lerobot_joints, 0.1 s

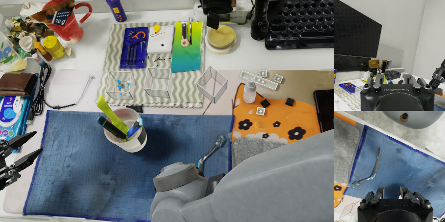R joints -149 -53 74 135 -53 -5 -53, 309 -80 106, 35 22 -91, -39 92 7, 38. L joints 105 -37 -31 -97 -60 -26 53, 354 207 188, 56 -82 8, -82 -54 18, 47. Camera 148 -198 855, 38 18 -91, 7 -98 -17
{"right_j1.pos": -149.3, "right_j2.pos": -52.9, "right_j3.pos": 74.3, "right_j4.pos": 135.3, "right_j5.pos": -53.3, "right_j6.pos": -5.1, "right_j7.pos": -53.0, "right_grip.pos": 37, "left_j1.pos": 104.7, "left_j2.pos": -37.2, "left_j3.pos": -30.8, "left_j4.pos": -97.0, "left_j5.pos": -59.9, "left_j6.pos": -26.1, "left_j7.pos": 52.8, "left_grip.pos": 46}

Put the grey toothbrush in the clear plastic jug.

{"right_j1.pos": -151.4, "right_j2.pos": -53.0, "right_j3.pos": 75.6, "right_j4.pos": 132.0, "right_j5.pos": -42.3, "right_j6.pos": -5.0, "right_j7.pos": -57.1, "right_grip.pos": 37, "left_j1.pos": 104.7, "left_j2.pos": -37.2, "left_j3.pos": -30.8, "left_j4.pos": -97.0, "left_j5.pos": -59.9, "left_j6.pos": -26.1, "left_j7.pos": 52.8, "left_grip.pos": 47}
